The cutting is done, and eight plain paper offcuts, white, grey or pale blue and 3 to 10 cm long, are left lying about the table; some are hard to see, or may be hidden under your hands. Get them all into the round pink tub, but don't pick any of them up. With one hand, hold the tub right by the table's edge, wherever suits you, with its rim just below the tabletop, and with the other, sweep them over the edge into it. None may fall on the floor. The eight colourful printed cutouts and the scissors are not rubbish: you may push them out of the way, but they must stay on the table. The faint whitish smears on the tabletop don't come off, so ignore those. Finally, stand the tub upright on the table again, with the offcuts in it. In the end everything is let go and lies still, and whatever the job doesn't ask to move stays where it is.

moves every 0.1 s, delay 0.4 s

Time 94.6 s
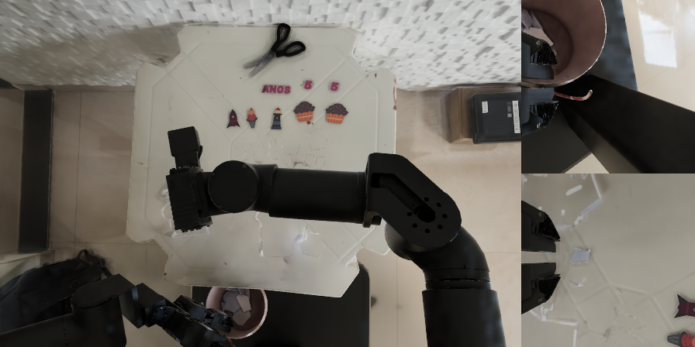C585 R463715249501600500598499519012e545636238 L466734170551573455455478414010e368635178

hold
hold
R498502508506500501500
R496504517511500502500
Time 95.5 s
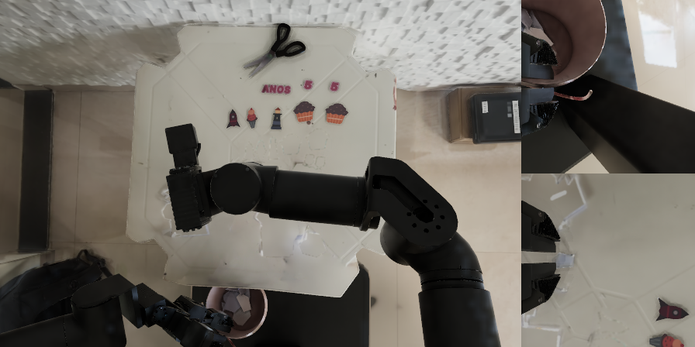C585 R460716257495599516598502519012e546639238 L466734170551573455455478414010e368635178

R501507504503500500500
R502509501
R501510500
R500508500
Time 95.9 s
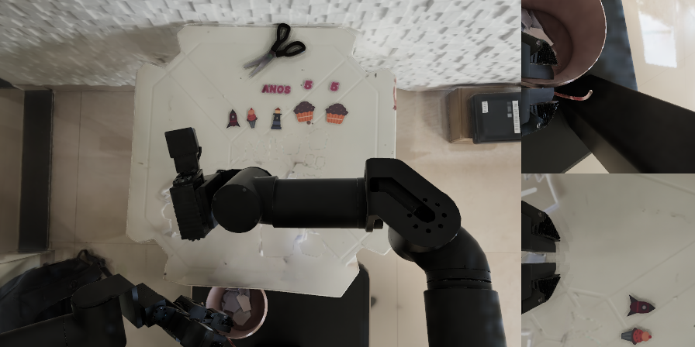C585 R459717263493595529598501519012e546637238 L466734170551573455455478414010e368635178

R500507499
R501507500
R501506499
R501504500e499496501
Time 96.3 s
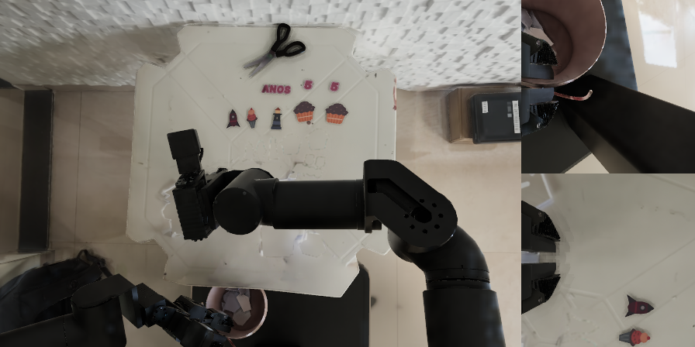C585 R459721264494595529598501519012e546638238 L466734170551573455455478414010e368635178

R500503500e499496501
R501502501
hold
hold
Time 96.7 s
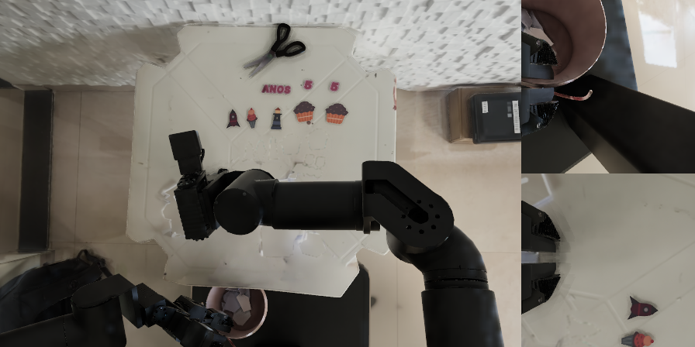C585 R459722263494595529598501519012e546638238 L466734170551573455455478414010e368635178

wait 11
R501501499493500498500
R503501497487500499500
R501500498490502501500e499513494
Re500507497
hold
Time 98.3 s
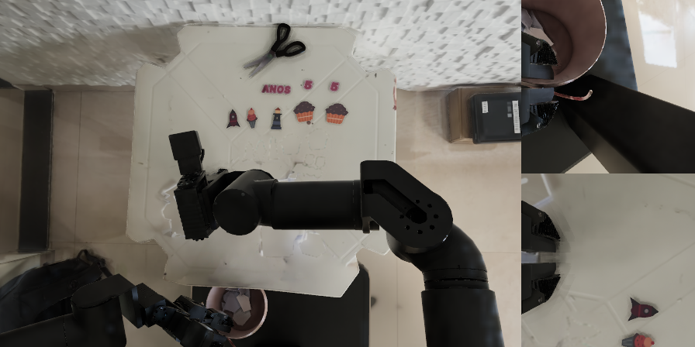C585 R460722263495596527598499520012e545639237 L466734170551573455455478414010e368635178

hold
hold
R498497499506499500500
R497494500513499501500
